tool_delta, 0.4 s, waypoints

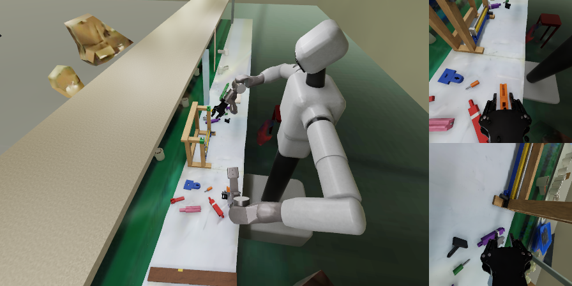R 4 827 1080, -59 79 -20, -77 -62 -18, 32. L 77 864 509, -5 71 70, 100 0 7, 35. Camera 906, 0 71 70, 100 0 0

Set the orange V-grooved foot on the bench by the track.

R500500500500500500501 L501502528500500500501
